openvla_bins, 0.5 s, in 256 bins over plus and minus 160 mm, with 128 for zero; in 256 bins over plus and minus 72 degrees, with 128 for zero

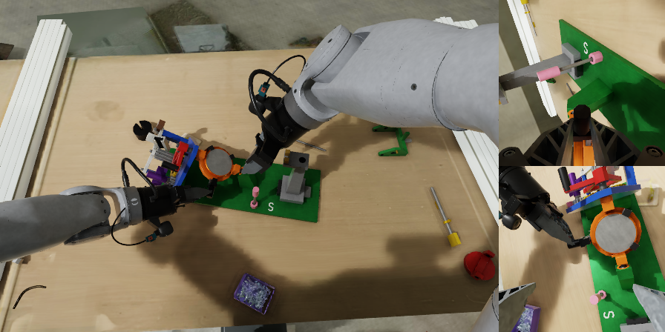R 6 -20 599, -51 46 72, 33 -67 67, 83. L -101 56 696, 83 -13 55, -49 31 81, 13. Camera 757, 0 -46 -89

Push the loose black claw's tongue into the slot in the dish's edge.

128 128 128 128 128 128 255 129 123 131 128 128 128 0
